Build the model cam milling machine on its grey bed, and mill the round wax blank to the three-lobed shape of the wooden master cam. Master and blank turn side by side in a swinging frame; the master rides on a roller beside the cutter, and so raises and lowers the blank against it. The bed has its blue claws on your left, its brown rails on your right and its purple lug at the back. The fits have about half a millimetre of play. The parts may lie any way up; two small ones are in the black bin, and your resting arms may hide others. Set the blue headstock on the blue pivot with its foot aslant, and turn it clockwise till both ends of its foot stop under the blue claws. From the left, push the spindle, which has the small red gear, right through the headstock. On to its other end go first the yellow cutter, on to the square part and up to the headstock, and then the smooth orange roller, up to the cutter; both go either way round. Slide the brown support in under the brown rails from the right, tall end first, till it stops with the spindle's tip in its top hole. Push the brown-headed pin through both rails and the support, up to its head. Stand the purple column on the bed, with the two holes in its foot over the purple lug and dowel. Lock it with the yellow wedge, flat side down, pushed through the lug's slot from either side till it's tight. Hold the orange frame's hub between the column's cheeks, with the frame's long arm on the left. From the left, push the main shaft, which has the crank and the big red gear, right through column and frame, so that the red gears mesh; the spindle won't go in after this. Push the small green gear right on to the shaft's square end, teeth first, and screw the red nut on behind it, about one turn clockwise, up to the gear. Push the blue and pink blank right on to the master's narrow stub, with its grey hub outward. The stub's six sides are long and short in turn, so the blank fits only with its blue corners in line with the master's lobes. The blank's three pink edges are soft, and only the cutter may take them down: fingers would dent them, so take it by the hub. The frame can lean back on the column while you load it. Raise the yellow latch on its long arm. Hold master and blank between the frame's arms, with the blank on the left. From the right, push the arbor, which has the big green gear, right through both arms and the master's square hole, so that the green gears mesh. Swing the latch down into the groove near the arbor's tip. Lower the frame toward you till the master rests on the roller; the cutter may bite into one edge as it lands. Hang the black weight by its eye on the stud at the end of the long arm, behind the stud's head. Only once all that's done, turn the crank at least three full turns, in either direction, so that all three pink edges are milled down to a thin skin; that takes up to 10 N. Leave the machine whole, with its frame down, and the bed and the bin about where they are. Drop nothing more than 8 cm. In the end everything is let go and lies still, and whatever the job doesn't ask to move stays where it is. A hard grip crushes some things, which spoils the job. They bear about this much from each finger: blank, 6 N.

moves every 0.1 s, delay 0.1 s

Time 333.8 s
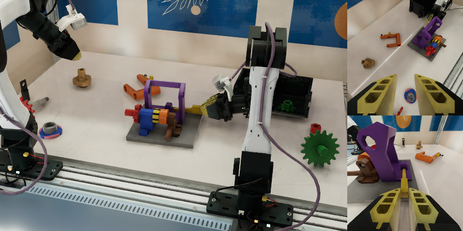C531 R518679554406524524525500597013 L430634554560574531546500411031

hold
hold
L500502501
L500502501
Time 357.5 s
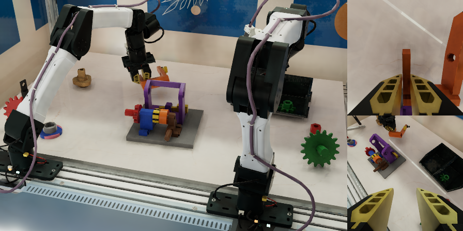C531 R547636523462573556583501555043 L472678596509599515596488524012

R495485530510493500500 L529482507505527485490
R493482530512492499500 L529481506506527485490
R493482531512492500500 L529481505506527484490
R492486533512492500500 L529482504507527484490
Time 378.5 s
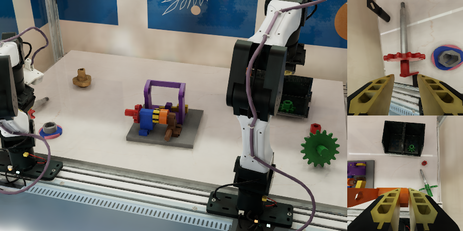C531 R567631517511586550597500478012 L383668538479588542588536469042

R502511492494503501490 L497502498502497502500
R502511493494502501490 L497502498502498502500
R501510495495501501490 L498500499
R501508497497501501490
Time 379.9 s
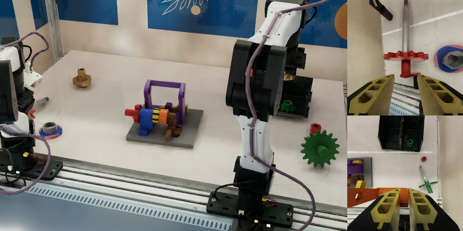C531 R567633514512588546597500475012 L382670538475586545588539473042

L497511508
L497510508
L497509508
L498506507
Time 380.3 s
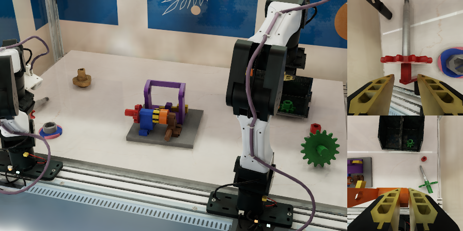C531 R567633514512588546597500475012 L381673540475586544588539474042

L499504505
L500502504
L500502503
L500503502
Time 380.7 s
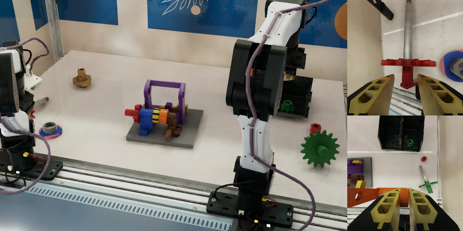C531 R567633514512588546597500475012 L380674541474585545588540475042

L500504501
L501504501
L501503501
L501502501
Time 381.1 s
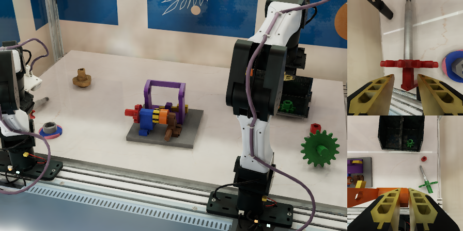C531 R567633514512588546597500475012 L380675541474586544588540474042

L501502501
L501503502
L501505502
L501506503
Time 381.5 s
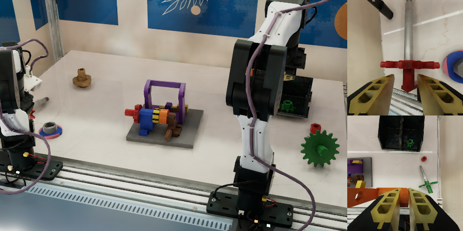C531 R567633514512588546597500475012 L380675541474586544588540473042

L501506503
L501505504
L501504504
L501503504
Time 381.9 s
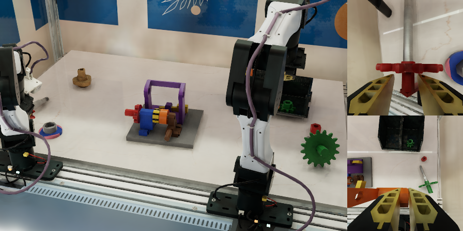C531 R567633514512588546597500475012 L379677542474586544588540473042

L502503504
L502502503
L502501502
L503500501
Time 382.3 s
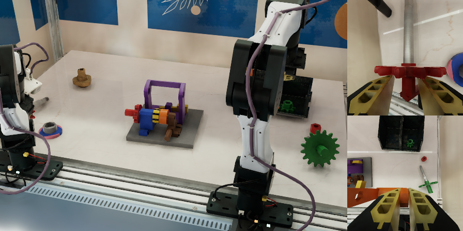C531 R567633514512588546597500475012 L379678542474586544587540473042

L503500501
L503501501
L502501501
L502500500
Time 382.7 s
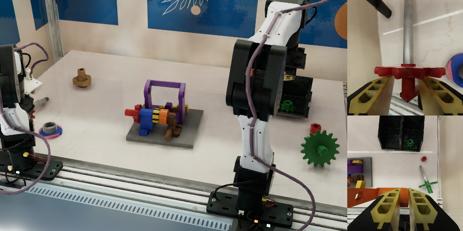C531 R567633514512588546597500475012 L379678543475586544588540473042

hold
hold
hold
L500500500500500500460
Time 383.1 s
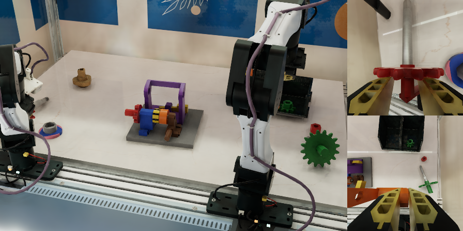C531 R567633514512588546597500475012 L380678543475586545588539472042

L500499500501500500460
L500499501501500500480
L499499500500500500480
L499488500500500500480
L499475501
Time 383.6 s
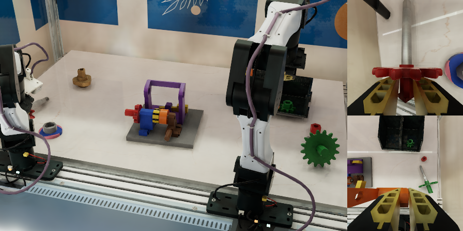C531 R567633514512588546597500475012 L380678543476586545588539472022

L499471500
L499469501
L498474503
L498479504503499501490
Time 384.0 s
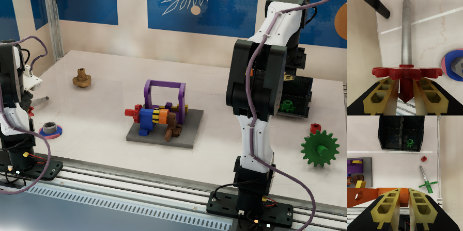C531 R567633514512588546597500475012 L380675541477588541588537470022

L498481506504499501490
L498481508505499502490
L497480510506499502490
L497481510506499502490
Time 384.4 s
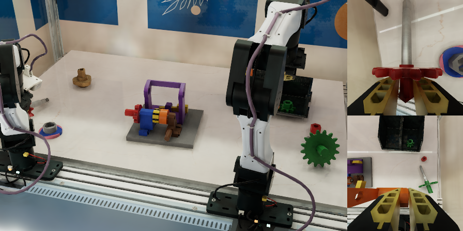C531 R567633514512588546597500475012 L380674540477589539588536470022

L496483509506499502490
L498489505504499501490
L498495502
hold
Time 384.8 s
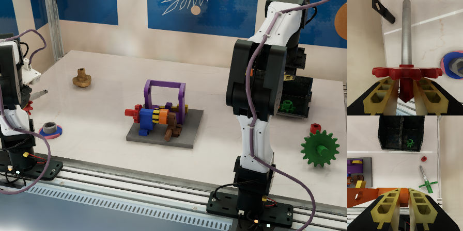C531 R567633514512588546597500475012 L380670542476587544588538471022

hold
hold
R495503508498499501490 L504502503498504499490
R490506516496498502490 L509504505496508499490
R486504522496498502490 L514504507495513498490
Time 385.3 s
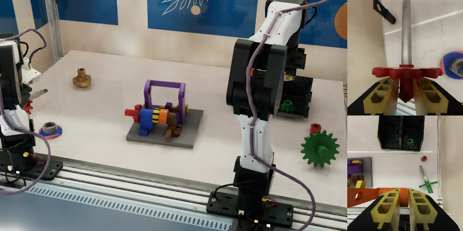C531 R567634515511589544597500475012 L380669543476587544588539471022

R482499524 L518504509495517497490
R479494525500500499490 L522504510495521496490
R477493527500501499490 L525503511496525495490
R475495528 L528503512496527494490
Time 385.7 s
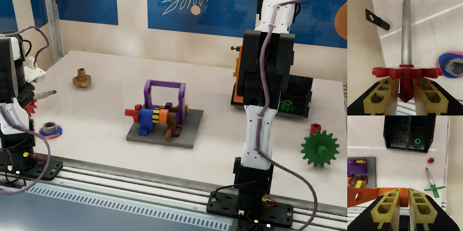C531 R559635524508591541598501480012 L384669546484589543583536457022

R474497527499502499490 L530503512496529494490
R473498525500503498490 L532503511496530493490
R472497524500503498490 L533502510497530493490
R471498521501503498490 L533502509497530492490
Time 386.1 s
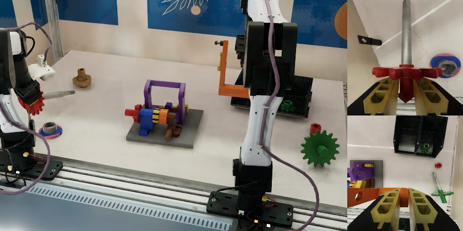C531 R549636533508591540598500481012 L390669550498590543571532437022

R470497521501503498490 L535502508497530492490
R469498519501503498490 L535502507497530492490
R468498518502503498490 L536502506498531491490
R468500515502503498490 L536502504498531490490
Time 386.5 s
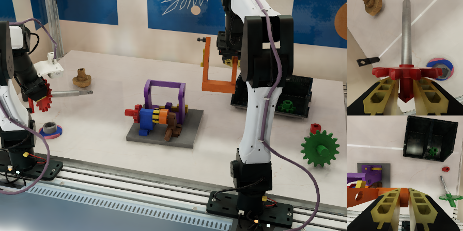C531 R539636539508591540598499482012 L397668553510590541557529423022

R467500514502503497490 L536502503499531490490
R467500514503503497490 L538501502499531489490
R466500513503503497490 L538501501500530489490
R466500511503503498490 L539500500500530488490
